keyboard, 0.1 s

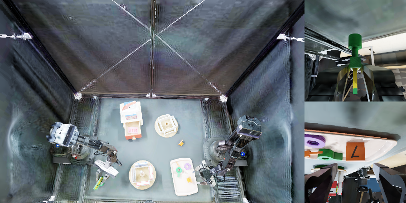R 302 1192 53, -72 65 -26, 33 0 -94, 56. L -292 1152 26, -38 58 -73, 88 -3 -48, 15. Camera 1256, 2 90 44, 100 -2 0

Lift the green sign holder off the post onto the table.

R> x1 L> a1 f3 x15
